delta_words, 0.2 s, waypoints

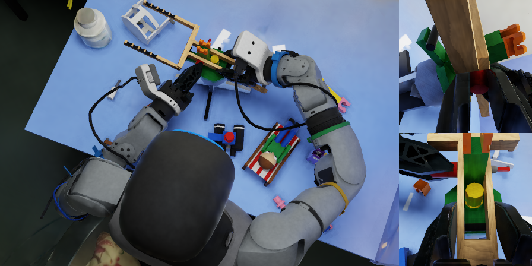R 49 852 333, -79 52 32, 37 1 93, 33. L -5 848 322, 59 11 80, 38 -91 -15, 15. Camera 1008, 0 98 22, 100 0 0

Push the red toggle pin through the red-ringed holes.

R right 0 tipaway 0 close 33 L away 2 tipaway 0 close 15
